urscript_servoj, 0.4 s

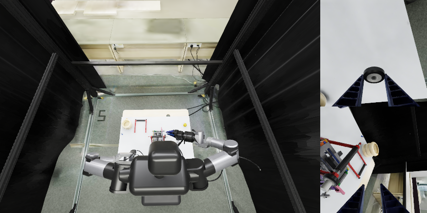R joints -49 -82 85 -114 162 24 49, 302 -80 281, 18 91 -37, 36 29 88, 27. L joints -23 69 -85 -131 3 65 109, 141 262 73, 21 1 -98, -90 40 -19, 36. Camera 40 -1 1440, 42 -1 -91, -2 -100 1
servoj([-0.8635, -1.4234, 1.4884, -1.9959, 2.8286, 0.4193, 0.8593]) # right
rq_move(187) # right
servoj([-0.3937, 1.2125, -1.4890, -2.2855, 0.0456, 1.1414, 1.8940]) # left
rq_move(167) # left

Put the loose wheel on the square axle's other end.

servoj([-1.0435, -1.4066, 1.5577, -1.9825, 2.9287, 0.4441, 0.7740]) # right
rq_move(189) # right
servoj([-0.3730, 1.2240, -1.3728, -2.3402, 0.1575, 1.1364, 1.6885]) # left
rq_move(255) # left
